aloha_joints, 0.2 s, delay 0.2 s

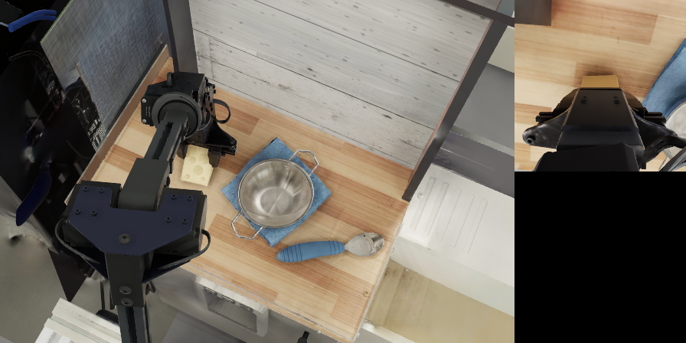R joints 21 23 14 0 54 9, 317 122 26, -2 -1 -100, 18 -98 1, 35. Camera 3 -117 853, 36 18 -92, 45 -90 0
[0.371, 0.406, 0.240, -0.002, 0.943, 0.163, 0.63]

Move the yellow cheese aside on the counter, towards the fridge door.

[0.372, 0.342, 0.202, -0.007, 1.021, 0.155, 0.45]
